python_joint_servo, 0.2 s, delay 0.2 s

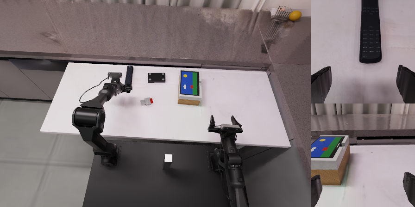R joints 2 -2 2 -8 13 10, 182 -288 169, 99 1 -16, 1 -100 -2, 100. L joints -4 91 -49 3 13 -8, 386 275 105, 61 1 -79, 3 -100 1, 80. Camera -181 37 947, 48 2 -88, 5 -100 0
right.servo_j([0.033, -0.032, 0.040, -0.135, 0.230, 0.170])
right.gripper.move(0.100)
left.servo_j([-0.065, 1.594, -0.848, 0.050, 0.225, -0.136])
left.gripper.move(0.080)

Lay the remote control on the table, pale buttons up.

left.servo_j([-0.088, 1.820, -1.186, 0.056, 0.434, -0.167])
left.gripper.move(0.079)
